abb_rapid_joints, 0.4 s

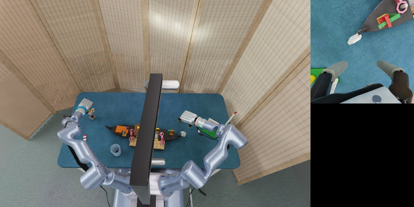R joints 56 -42 -5 -90 -115 48 28, 403 -251 208, 0 1 -100, 59 81 0, 49, tips 3 64 133, 5 135 140, -7 87 84, -25 86 81, -44 91 80. L joints -58 -66 29 -50 72 40 -23, 538 493 147, 4 20 -98, 98 -22 0, 18, tips -1 72 135, 1 116 142, 11 83 87, 29 83 82, 48 89 80. Camera -164 -31 1333, 55 0 -83, 2 -100 2
T_ROB_R: MoveAbsJ [56.0,-41.6,-5.1,-89.7,-115.1,48.3,28.4], vmax, fine, tool0;
T_ROB_R: g_MoveTo 49.3;
T_ROB_R: Set_thumb [3.3,64.5,132.9];
T_ROB_R: Set_index [5.0,134.9,140.4];
T_ROB_R: Set_middle [-6.9,86.8,83.7];
T_ROB_R: Set_ring [-25.1,86.3,80.8];
T_ROB_R: Set_little [-44.3,90.8,80.2];
T_ROB_L: MoveAbsJ [-58.2,-65.5,28.8,-50.0,72.3,39.8,-23.2], vmax, fine, tool0;
T_ROB_L: g_MoveTo 18.5;
T_ROB_L: Set_thumb [-0.7,72.1,134.7];
T_ROB_L: Set_index [1.1,115.8,141.9];
T_ROB_L: Set_middle [11.1,82.8,86.9];
T_ROB_L: Set_ring [29.0,83.5,82.3];
T_ROB_L: Set_little [47.8,89.5,80.0];

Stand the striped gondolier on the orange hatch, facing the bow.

T_ROB_R: g_MoveTo 55.2;
T_ROB_R: Set_thumb [3.3,64.8,132.8];
T_ROB_R: Set_index [5.0,134.5,140.3];
T_ROB_L: MoveAbsJ [-58.5,-65.1,28.9,-50.4,72.3,40.0,-23.1], vmax, fine, tool0;
T_ROB_L: g_MoveTo 0.0;
T_ROB_L: Set_index [1.1,115.2,141.7];
